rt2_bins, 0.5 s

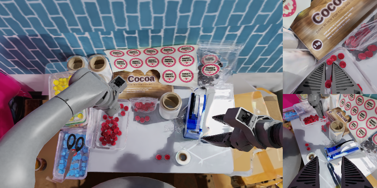R 488 -275 167, 25 44 -86, 87 -50 0, 71. L 615 79 20, 15 -3 -99, -66 -74 -8, 19. Base. Camera 314 -74 954, 36 4 -93, 0 -100 -4

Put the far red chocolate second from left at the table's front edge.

0 128 128 128 128 128 128 102 128 123 129 125 129 124 212 128 128 128
